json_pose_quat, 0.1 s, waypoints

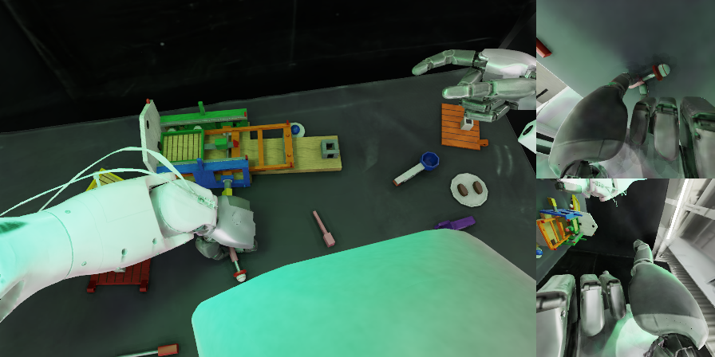R 478 -246 312, -6 99 -13, -83 2 56, 81, tips -59 -49 200, -58 -147 201, -25 -78 97, -5 -81 91, 14 -86 82. L 370 95 17, -3 14 -99, 24 -96 -14, 9, tips -42 85 191, -43 102 192, -27 76 99, -5 78 94, 13 84 84. Camera 159 60 799, 41 -7 -91, -17 -98 0
{"right": {"position": [0.478, -0.246, 0.312], "rotation": [0.290, -0.374, 0.654, 0.591], "gripper": 0.081, "thumb": [-0.059, -0.049, 0.200], "index": [-0.058, -0.147, 0.201], "middle": [-0.025, -0.078, 0.097], "ring": [-0.005, -0.081, 0.091], "little": [0.014, -0.086, 0.082]}, "left": {"position": [0.370, 0.095, 0.017], "rotation": [0.071, -0.990, -0.123, 0.004], "gripper": 0.009, "thumb": [-0.042, 0.085, 0.191], "index": [-0.043, 0.102, 0.192], "middle": [-0.027, 0.076, 0.099], "ring": [-0.005, 0.078, 0.094], "little": [0.013, 0.084, 0.084]}}

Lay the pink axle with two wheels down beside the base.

{"right": {"position": [0.478, -0.247, 0.312], "rotation": [0.284, -0.374, 0.656, 0.591], "gripper": 0.083, "thumb": [-0.059, -0.050, 0.200], "index": [-0.057, -0.146, 0.201]}, "left": {"position": [0.369, 0.095, 0.014], "rotation": [0.073, -0.990, -0.124, 0.003], "gripper": 0.000}}
